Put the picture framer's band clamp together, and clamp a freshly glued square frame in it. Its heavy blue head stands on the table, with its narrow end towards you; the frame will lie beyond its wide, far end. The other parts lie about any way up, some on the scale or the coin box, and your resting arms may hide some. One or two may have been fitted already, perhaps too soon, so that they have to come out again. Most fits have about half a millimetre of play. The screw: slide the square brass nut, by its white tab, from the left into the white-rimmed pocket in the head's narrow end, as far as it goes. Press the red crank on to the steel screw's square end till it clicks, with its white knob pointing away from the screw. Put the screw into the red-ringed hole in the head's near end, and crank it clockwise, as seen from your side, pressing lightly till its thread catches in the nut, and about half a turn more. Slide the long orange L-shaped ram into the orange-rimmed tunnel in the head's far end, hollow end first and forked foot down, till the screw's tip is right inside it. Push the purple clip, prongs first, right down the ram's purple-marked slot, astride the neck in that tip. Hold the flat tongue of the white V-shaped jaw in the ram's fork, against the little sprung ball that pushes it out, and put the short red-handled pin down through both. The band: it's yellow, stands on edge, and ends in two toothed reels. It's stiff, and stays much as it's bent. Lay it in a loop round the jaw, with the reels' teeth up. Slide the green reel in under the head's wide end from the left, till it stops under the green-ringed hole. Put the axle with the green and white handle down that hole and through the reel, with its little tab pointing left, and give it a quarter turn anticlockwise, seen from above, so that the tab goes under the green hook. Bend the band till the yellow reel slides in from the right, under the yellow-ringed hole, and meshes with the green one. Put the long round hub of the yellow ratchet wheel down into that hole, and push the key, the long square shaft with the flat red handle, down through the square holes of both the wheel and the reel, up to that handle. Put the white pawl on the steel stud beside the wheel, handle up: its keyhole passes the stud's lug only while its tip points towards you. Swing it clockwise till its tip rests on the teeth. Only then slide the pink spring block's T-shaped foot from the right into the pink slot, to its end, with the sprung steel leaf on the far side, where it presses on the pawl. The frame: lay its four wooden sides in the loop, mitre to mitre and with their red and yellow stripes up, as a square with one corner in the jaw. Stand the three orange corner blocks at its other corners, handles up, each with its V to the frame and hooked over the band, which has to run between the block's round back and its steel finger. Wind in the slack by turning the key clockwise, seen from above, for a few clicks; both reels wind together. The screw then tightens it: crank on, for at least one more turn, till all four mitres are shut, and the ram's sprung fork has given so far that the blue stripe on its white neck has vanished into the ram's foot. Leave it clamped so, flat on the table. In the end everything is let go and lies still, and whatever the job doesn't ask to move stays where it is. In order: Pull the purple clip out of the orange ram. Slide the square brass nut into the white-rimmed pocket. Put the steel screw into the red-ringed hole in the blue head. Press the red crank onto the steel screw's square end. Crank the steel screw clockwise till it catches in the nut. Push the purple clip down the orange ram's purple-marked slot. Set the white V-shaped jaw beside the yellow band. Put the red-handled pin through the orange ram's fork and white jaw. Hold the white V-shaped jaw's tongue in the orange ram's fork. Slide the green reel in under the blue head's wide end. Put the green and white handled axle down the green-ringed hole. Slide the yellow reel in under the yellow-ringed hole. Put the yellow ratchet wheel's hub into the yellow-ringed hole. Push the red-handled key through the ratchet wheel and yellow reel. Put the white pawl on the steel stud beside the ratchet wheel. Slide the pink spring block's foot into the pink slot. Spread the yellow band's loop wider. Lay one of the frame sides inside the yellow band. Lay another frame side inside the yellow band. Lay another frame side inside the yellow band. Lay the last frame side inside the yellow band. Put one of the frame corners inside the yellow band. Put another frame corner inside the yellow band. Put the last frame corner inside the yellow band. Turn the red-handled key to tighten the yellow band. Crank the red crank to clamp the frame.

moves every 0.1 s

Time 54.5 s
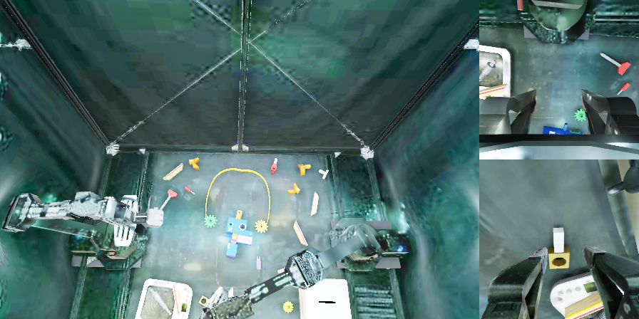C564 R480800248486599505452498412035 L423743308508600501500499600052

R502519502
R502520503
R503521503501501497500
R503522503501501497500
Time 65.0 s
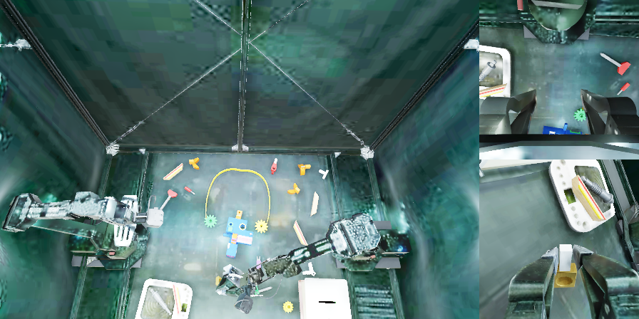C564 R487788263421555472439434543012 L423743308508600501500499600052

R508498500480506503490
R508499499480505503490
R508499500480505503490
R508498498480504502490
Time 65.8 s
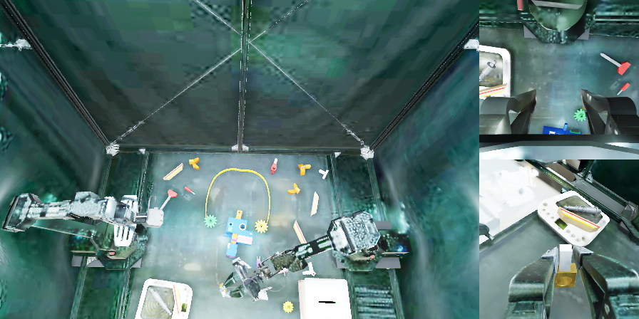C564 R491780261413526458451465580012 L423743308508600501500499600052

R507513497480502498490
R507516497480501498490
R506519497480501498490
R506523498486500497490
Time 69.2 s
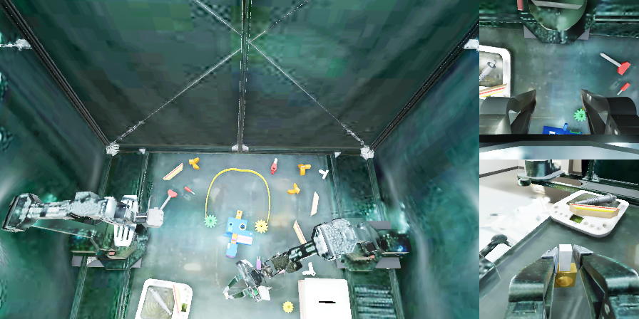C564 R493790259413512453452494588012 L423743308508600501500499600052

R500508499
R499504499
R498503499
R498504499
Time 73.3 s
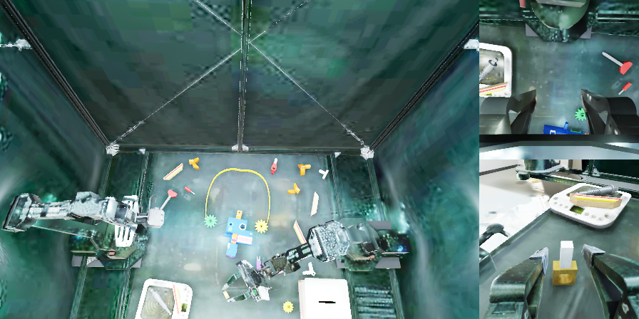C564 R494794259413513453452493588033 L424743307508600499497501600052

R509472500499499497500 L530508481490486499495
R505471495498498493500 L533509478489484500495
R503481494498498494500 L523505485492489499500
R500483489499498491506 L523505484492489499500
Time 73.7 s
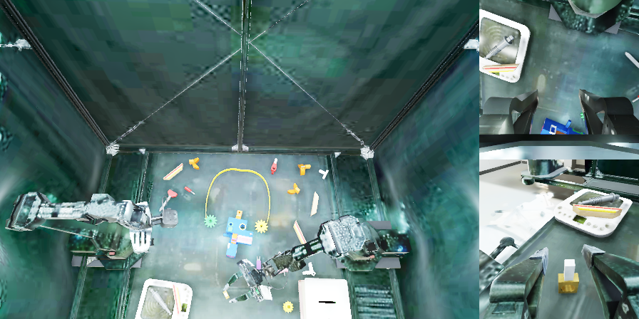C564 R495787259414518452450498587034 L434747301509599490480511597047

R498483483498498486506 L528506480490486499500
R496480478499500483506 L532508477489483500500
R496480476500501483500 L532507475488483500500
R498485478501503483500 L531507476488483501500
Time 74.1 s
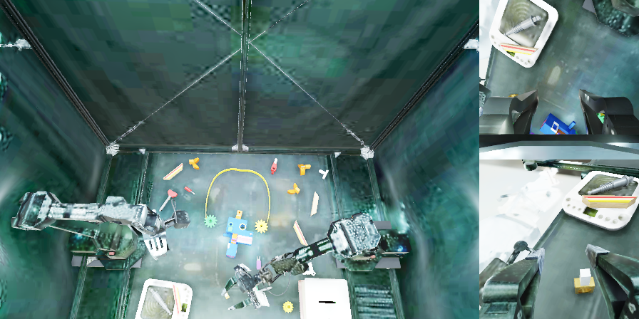C564 R494783253420536452453511587041 L444751293510597480460522589047

R497487482502505483500 L530506476489483501500
R498489484502508483500 L529507477489482502500
R498489487503510484500 L528506476489483502500
R500490488503511486506 L527507478489483502495
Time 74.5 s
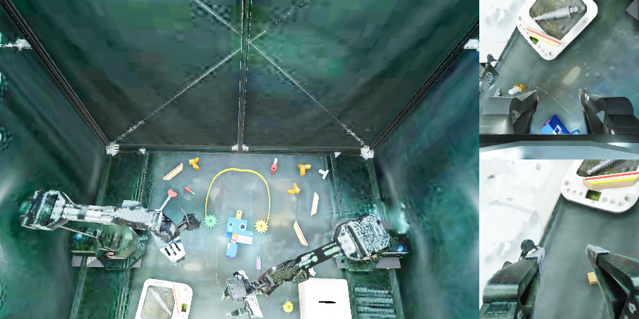C564 R493783249425555462466518592042 L454755286511595471439530574046

R501490491503513487506 L527506478489483502495
R502491492503515488505 L526506479489482502500
R503492493503516489500 L526507480490482503500
R503492494505515491500 L525507481490483504500
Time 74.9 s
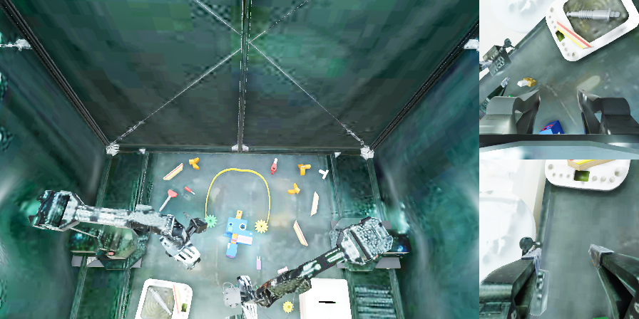C564 R495783248431568478488519597048 L462760279514592463423534554043

R504493495505515491500 L525506481490483504500
R506497496505517491500 L524506481490482504500
R508501495505518492500 L524507482490482504500
R509503496505518493500 L523507483490483504500
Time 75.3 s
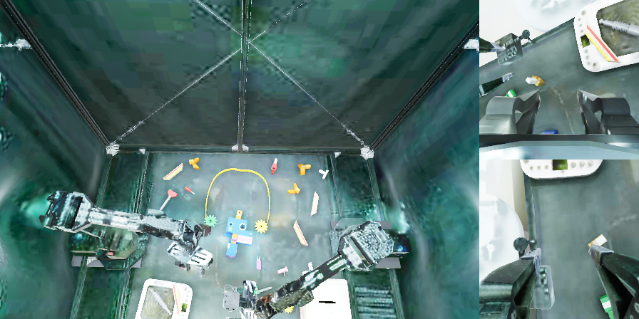C564 R497782248435576494509515598048 L469764274516589457411532534043

R510502495505518494500 L523507484491483504500
R510502496506519495500 L522507485491482505500
R512502497506519496500 L522507485491482505500
R513501496507519498500 L521508486491482505500
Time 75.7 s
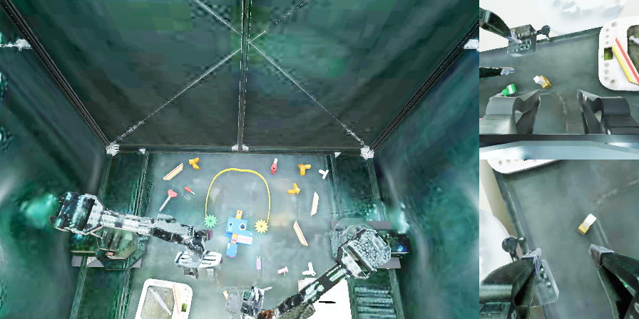C564 R502784248443581515536508593048 L478770269519585452403525506043

R514501497507519499500 L521508486491482505500
R514500497507519501500 L521508487491482505500
R515499498507519502500 L520508488492482506500
R512496499507516503500 L520508489492482506500
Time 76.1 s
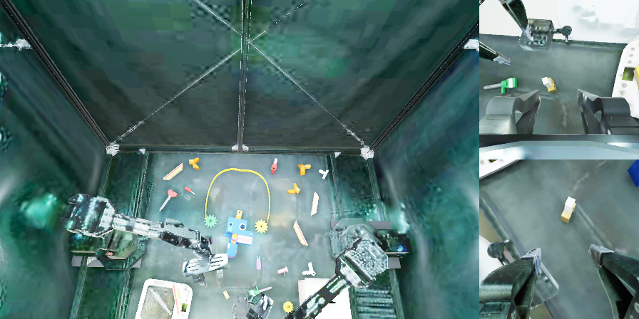C564 R507785248450580534558501582048 L484777266523583449403515482043

R510494500506513504500 L519507489492483505500
R505494499504508503500 L513503492494489503500
R502495497502503502500 L511501493495491502500
R500497497 L510500494496491502500
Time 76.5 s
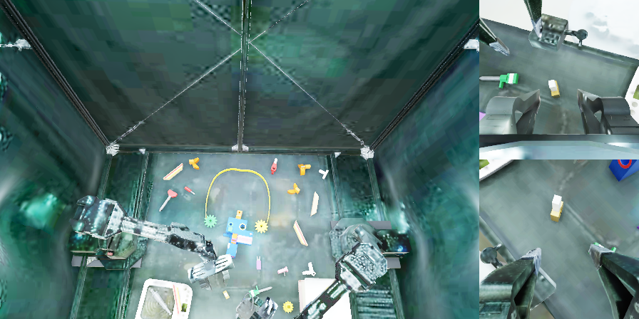C564 R509785249453578541565499576048 L488781264525582448406508468043

R499497497 L510500494496491502500
R499497497 L509499495496492501500
R500497497 L506496496497495500500
R500497497 L506495496497495500500
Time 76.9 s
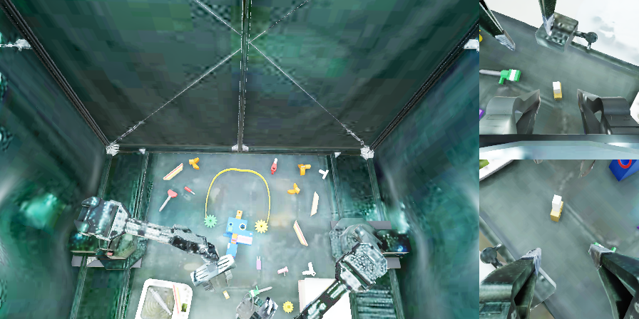C564 R509785249453578542565499576048 L491784263527581448409503458043

R499497497 L505496496497495501500
R499497497 L506497495497494501500
R500498497 L507497496497494501500
R500497497 L506494496497496500500
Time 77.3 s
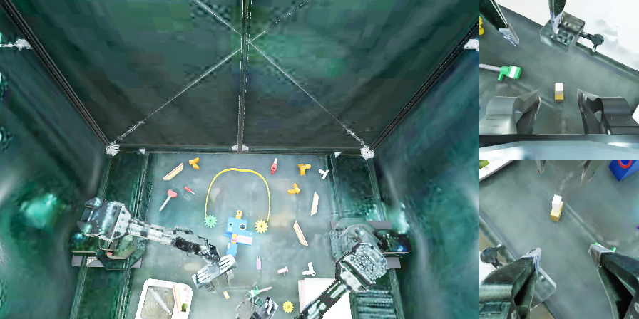C564 R509785249453578542565499576048 L492786262527581448412499452043

R499497497 L504492497498498499500
R499497497 L502491497
R500498497 L502491497
R500497497 L502491497
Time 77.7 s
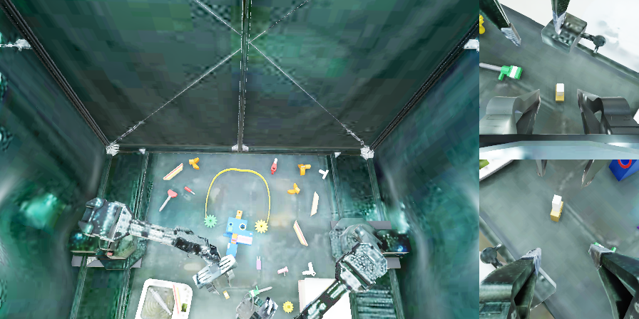C564 R509785249453578542565499576048 L493786262528581448413498451043

R499496497 L501491497
R499497497 L501490497
R500498497 L501490497
R500497497 L501490497
R499496497 L501490497
R499497497 L502491498
R500498497 L501491499
R500497497 L501494500
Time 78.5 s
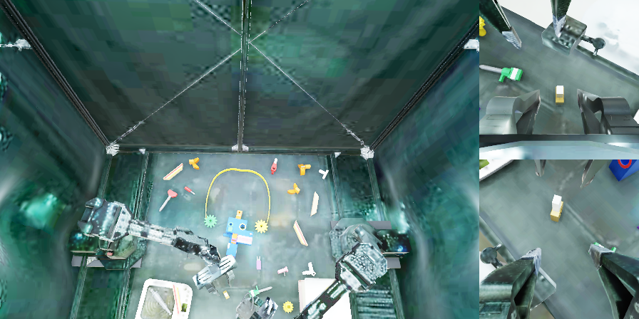C564 R509785249453578542565499576048 L493785262528581448413499451043

R500497497 L501495500
R500497497 L501495500
R500498497 L501495500
R499497498 L501496500
R500498498 L500497500
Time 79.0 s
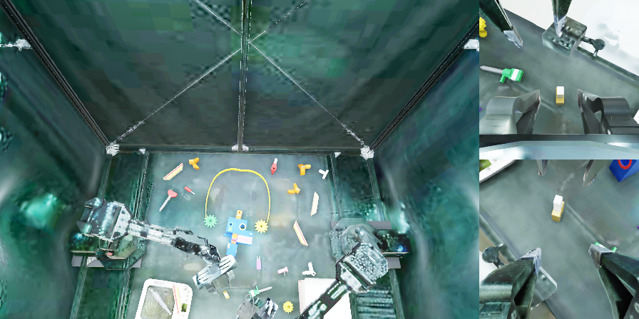C564 R509784248452577542565499576048 L493785262529580448413499451043

L500497500
hold
hold
hold
hold
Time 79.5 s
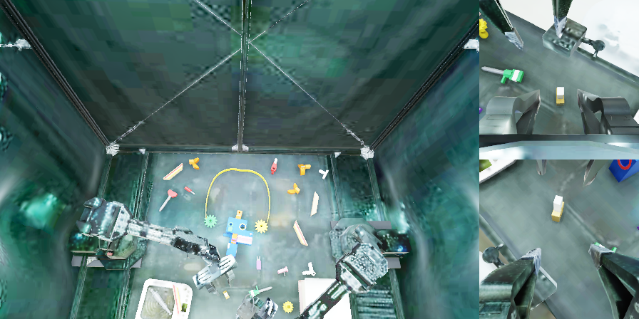C564 R509784248452577542565499576048 L493784262529580448413499451043

hold
hold
L501507498500500500494
L502513497500500500494
L502518495500500500494
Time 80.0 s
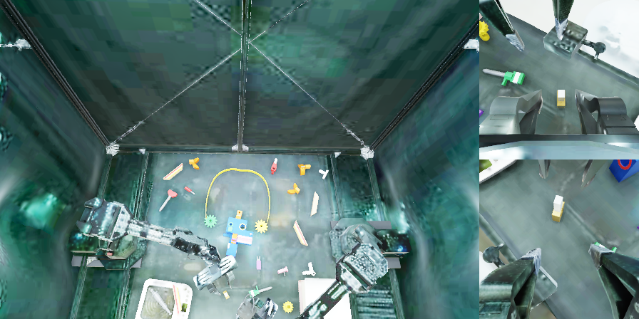C564 R509784248452577542565499576048 L494784261530579447413500450037

L501522495
L499525495
L498526496
L498526496
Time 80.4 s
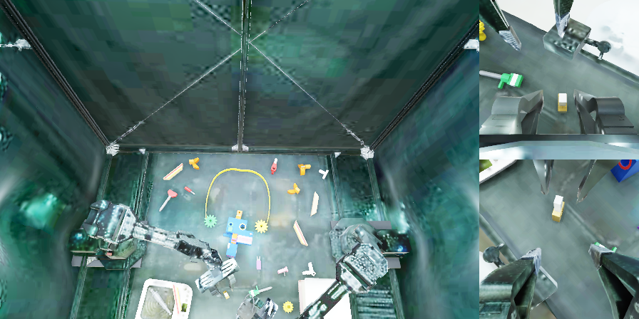C564 R509784248452577542565499576048 L495789259531579447413501450035

L497524497
L496522498
L496517499
L495516501
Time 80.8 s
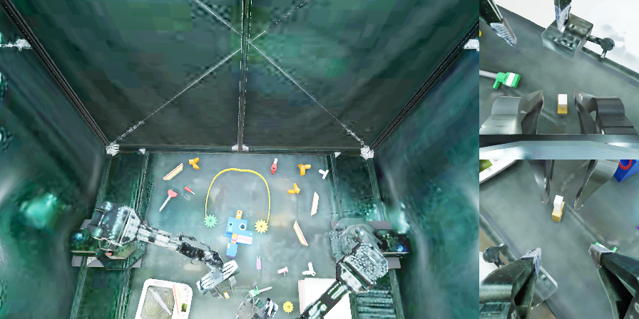C564 R509784248452577542565499576048 L496793258531579447413501450035

L495517501
L495519501
L495519501
L495516501
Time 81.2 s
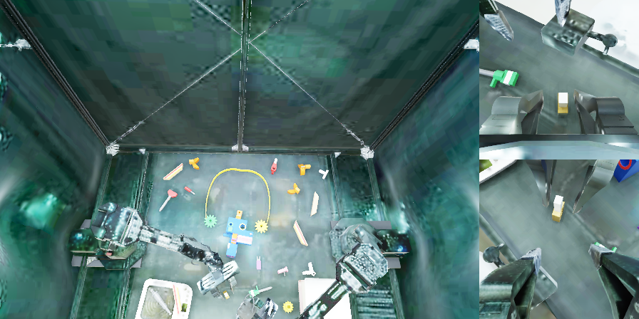C564 R509784248452577542565499576048 L496795258531579447413501450035

L494513501
L494511502
L494510502
L495510501
L495510502
L495510501
L495510502
L495510501
L495510502
L495510501
L495510502
L495510501
L495510502
L493513502
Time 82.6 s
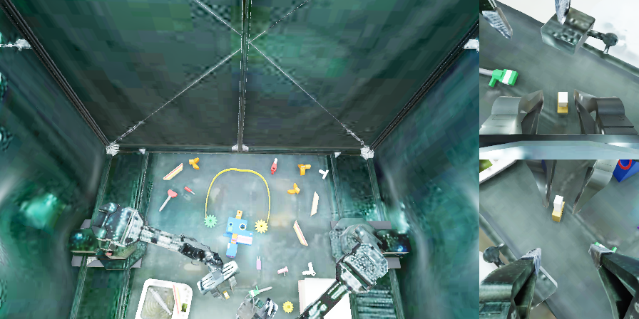C564 R509784248452577542565499576048 L496796258531579447413501450035

L491516502
L491516502
L492514502
L493512501
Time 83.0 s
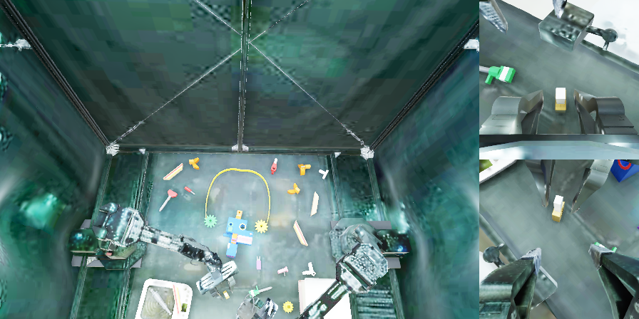C564 R509784248452577542565499576048 L495798258531579447413501450035

L496508501501500503500
L498503500
L498503500
L499503500
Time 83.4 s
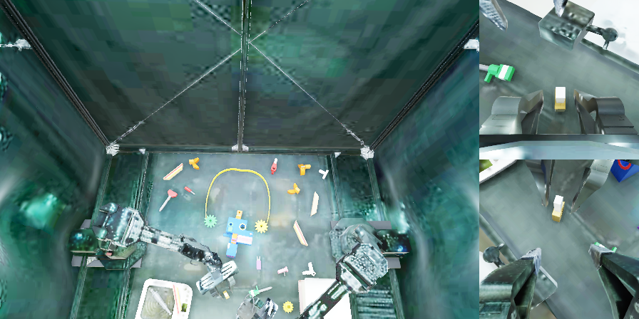C564 R509784248452577542565499576048 L495798258530579447413500450035

L499503500
L498504500
L499504500
L499504500
L499504500
L499504500
L499504500
L499504500
L499504500
L499504500
L499504500
L499504500
L499504500
L499504500
L499504500
L499504500
L499504500
L499504500
L499504500
L499504500
L499505501
L498507501
L498507501
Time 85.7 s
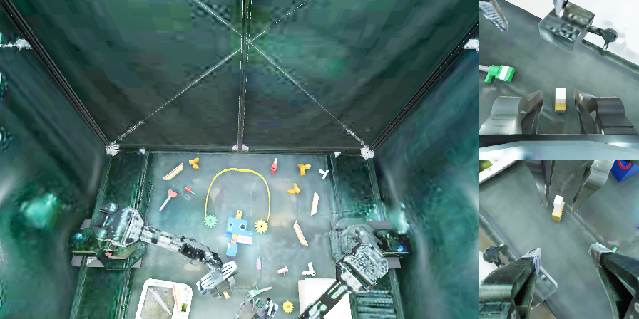C564 R509784248452577542565499576048 L495797258530579447413500450035

L497507500
L498505501
L498504501
L498505501
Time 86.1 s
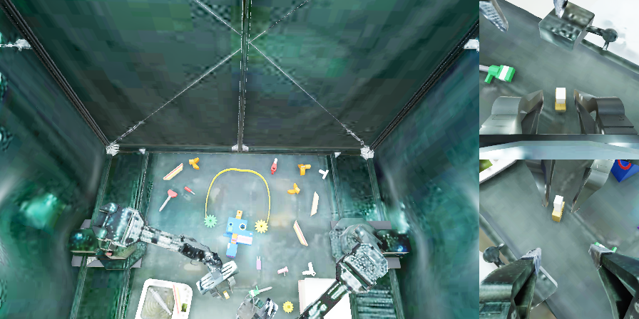C564 R509784248452577542565499576048 L495798258530579447413500450035

L499504501
L499504501
L498504500
L498504500
L499504501
L499504501
L499504501
L498504500
L499504500
L499504501
L499503500
L499503500
L499503500
L499504501
L499503500
L499503500
L499503501
L499503500
L499504501
L499503500
L499503500
L499503501
L499503500501500500465
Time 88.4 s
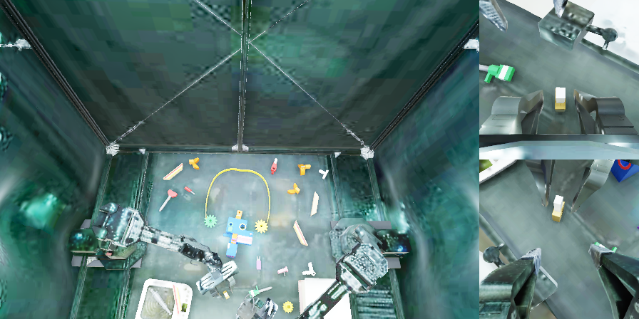C564 R509784248452577542565499576048 L495798258530579447413500450028

L499504500501500500465
L499504500500500501479
L498504500500500501491
L498503500500500501491
L498504501500500501491
L498504501
L498504501
L498504501
L498504501
L498503501
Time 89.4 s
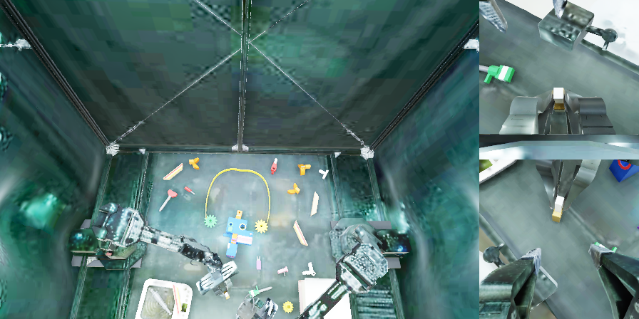C564 R509784248452577542565499576048 L495798258530579447413500450009

L498503501
L499503501
L499503500
L499502500
L499503500
L499503501
L499503501
L499503501
L499503501
L499491501
L499479501
L500475506504503496491
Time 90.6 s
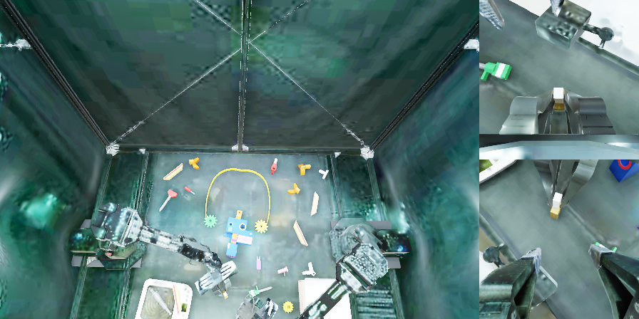C564 R509784248452577542565499576048 L493797258528580448413497450009

L504473511507505490491
L507476516510506485491
L508480520512507483491
L506485522513508483491
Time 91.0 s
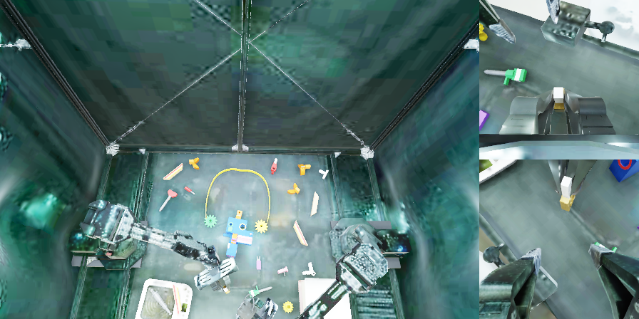C564 R509784248452577542565499576048 L494791262534582454410514458009

L506485523513508483491
L505486524513507483491
L505486524513507483491
L505486523514508483491
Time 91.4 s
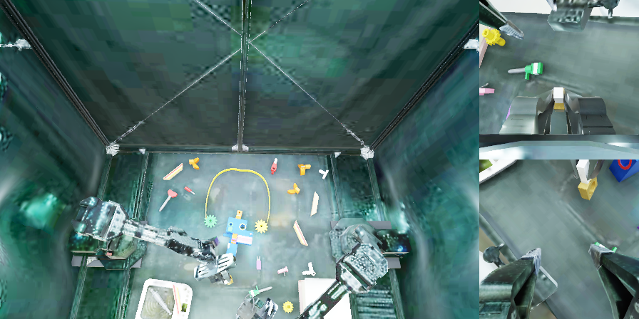C564 R509784248452577542565499576048 L496788270546581463412539474009

L505485523514507483491
L504485522515507484491
L503485522515508484491
R493499514502504502500 L503486522516509484491
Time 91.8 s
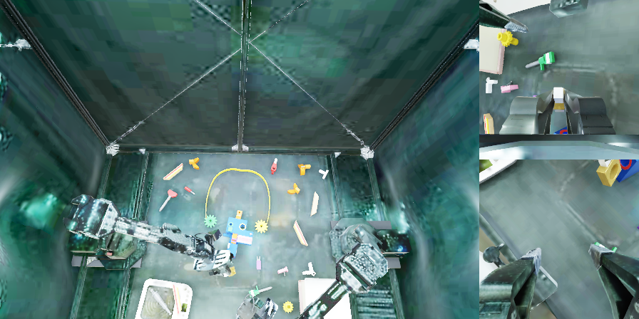C564 R509784248452577542565499576048 L496785275555578470417555490009

R488498528505509504500 L503486522515508484491
R484497539507512506500 L502487520514507486491
R482497546508513506500 L501488518513506488491
R485497541507512505500 L501490515512505490491
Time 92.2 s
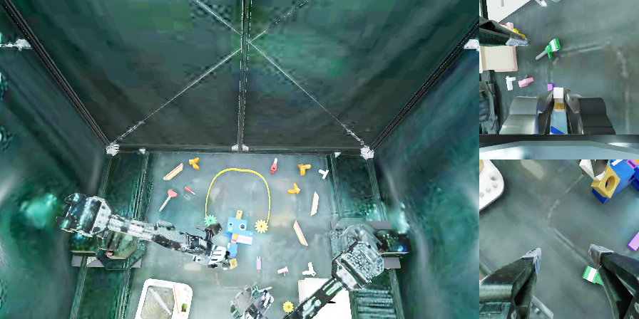C564 R504782260452570553574499567048 L496782282564573477427567510009

R487497541508512505500 L501491515512505490491
R488496542508512506500 L501490516513506489491
R489496537507510506500 L501490514512505490491
R490495536507510505500 L500490515513506490491
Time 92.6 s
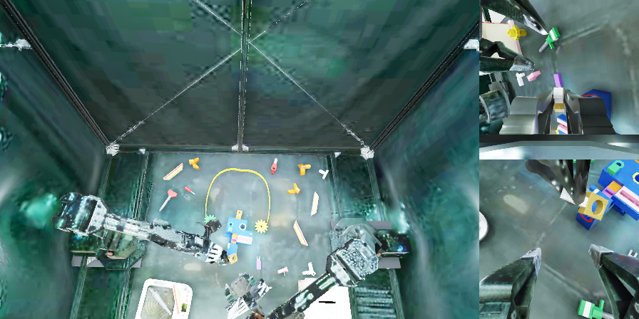C564 R501780270455563563581500558048 L496781285569570481434572523009

R491496536508510505500 L499489517516507488491
R495499525505507503500 L499490519518508487491
R496500514503504501500 L498491519519508488491
R499501506 L497492517519509488491
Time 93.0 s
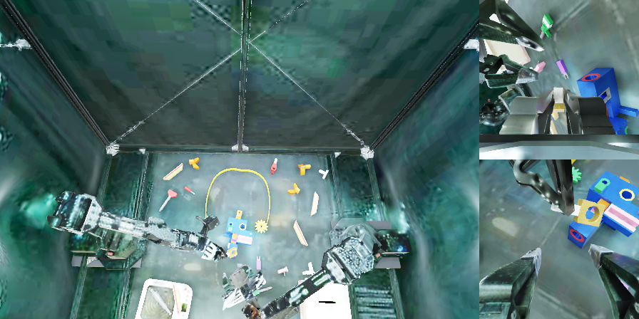C564 R499779279458558570586500551048 L495779290575564487446572543009

R499501503 L496492516519508489491
R499500503 L496494515520508490491
R499500503 L495495515519507490491
R499500503 L494496515518506491491
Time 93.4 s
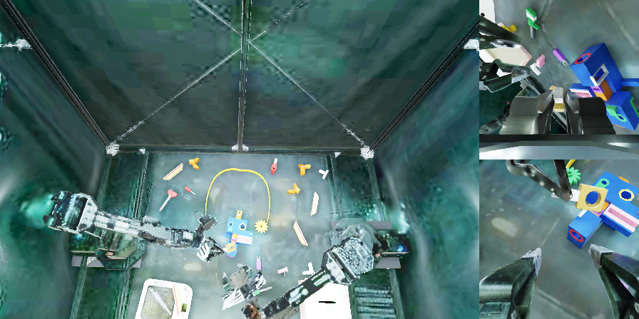C564 R499780279459558570586500551048 L493778295581558491461564566010

R499500503 L494497515519507491491
R499500503 L493499514519508492491
R499500503 L492501514520508493491
R499501502 L491504512521509494491
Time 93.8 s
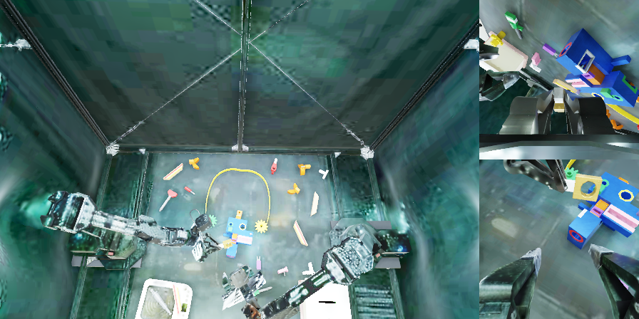C564 R499779279459558570586499551048 L489779299585553496474548584010

L491506512521509494491
L489510510520509495491
L488513510520509497491
L486520509520509499491
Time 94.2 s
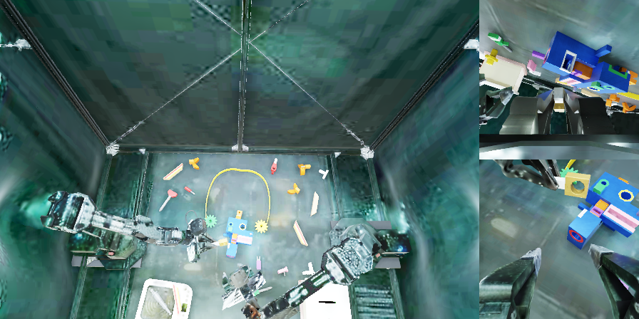C564 R499780279459557571586499551048 L485783302586550498487527595010

L485525508520510501491
L486528506517509502491
L488527505513507503491
L489524503510506503491
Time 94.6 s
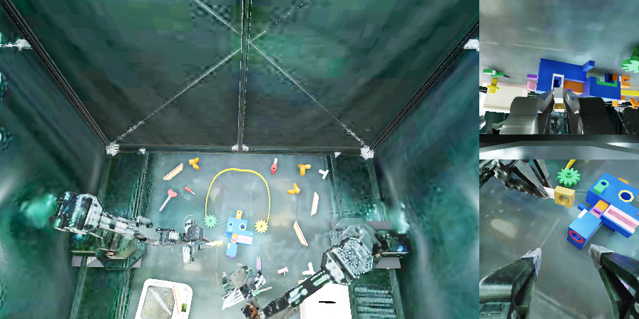C564 R499780279459557571586499551048 L481791303585553498496510599010

L492519503508505502491
L497516502506503501491
L501513501504502500491
L502511501
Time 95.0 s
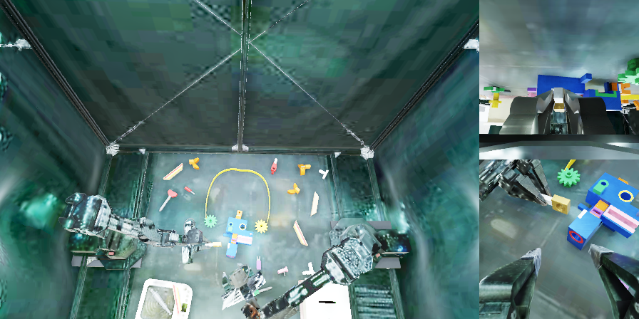C564 R499780280459557571586499551048 L479797303583555498501502600010

L502509500
L503508500
L504508500501501500491
L504507499
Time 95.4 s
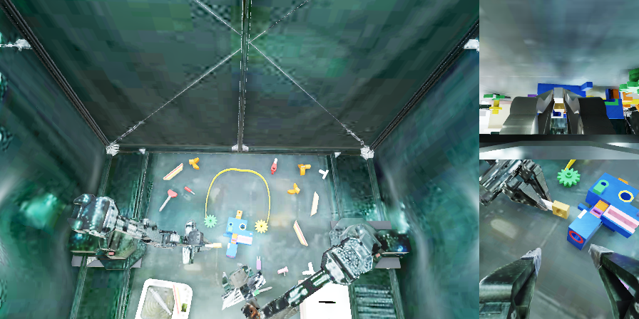C564 R499780280459557571586499551048 L479801303583556498502501600010

L504504500
L505500500
L504498500
L504497500
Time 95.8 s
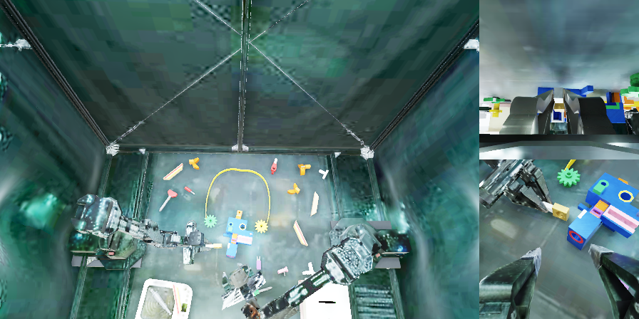C564 R499780280459557571586499551048 L479802303582557498502501600010

L504497500
L504497500
L504497500
L504497500
L504497500
L503498500
L502499501
hold
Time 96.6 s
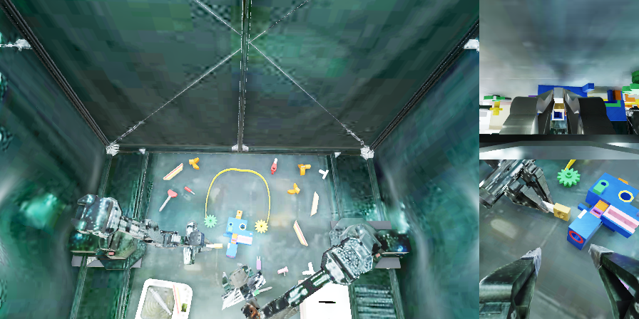C564 R499780280459557571586499551048 L480801303583556498502501600010

hold
L504498501499501499491
L508495502
L510494503498502499491
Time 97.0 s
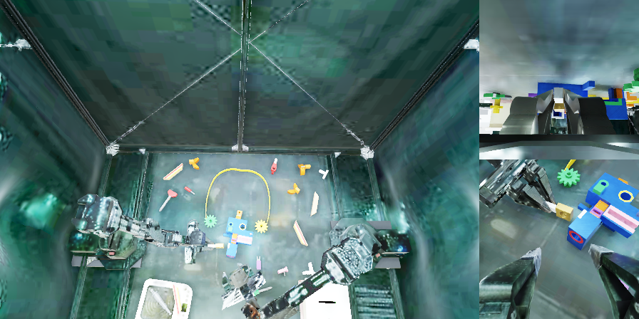C564 R499780280459557571586499551048 L481801303584555497503501600010

L510493503497503499491
L507494503498502499491
L503497501
L502497499
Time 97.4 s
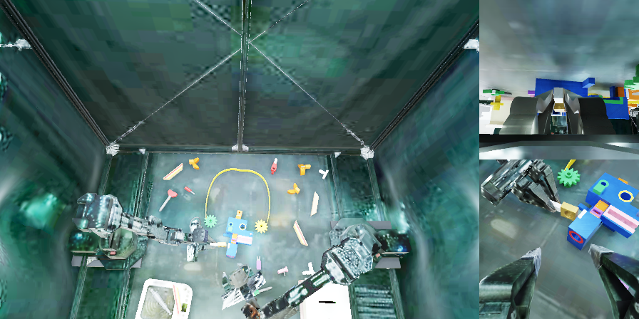C564 R499780280459557571586499551048 L484800304584555493505504600010

L501497500
L501497500
L501497500
L501497500
L501497500
L501497500
L501497500
L501497500
L501497500
L500498500
L501498500
L501497500
L501498500
L503498499
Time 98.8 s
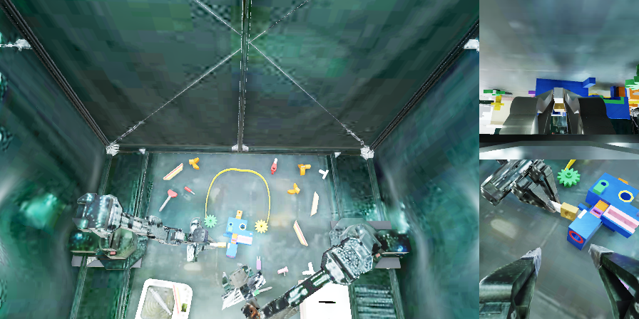C564 R499780280459557571586499551048 L484800304583555493506504600010

L505497499
L503498498
L501499499
hold
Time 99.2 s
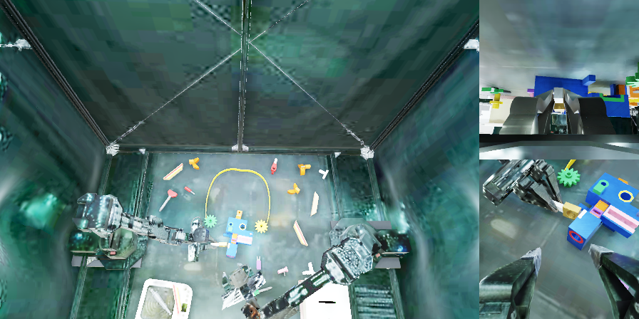C564 R499780280459557571586499551048 L485799304584554493505504600010

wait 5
L498500499
L495500499
L492501499
L493501499
L494501499
L495501500
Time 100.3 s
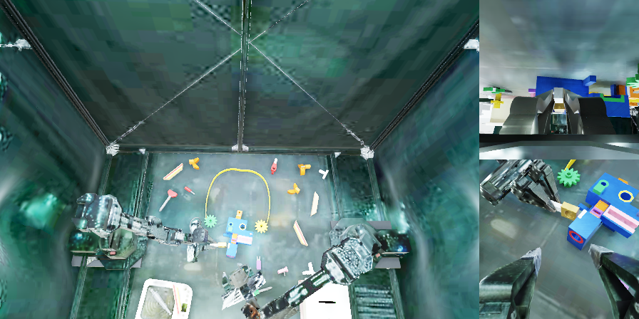C564 R499780280459557571586499551048 L484799304584554493505505600010

L496501500
L496501500
L496501500
L496501500
L496501500
L496501500
L496501500
L496501500
L497501500
hold
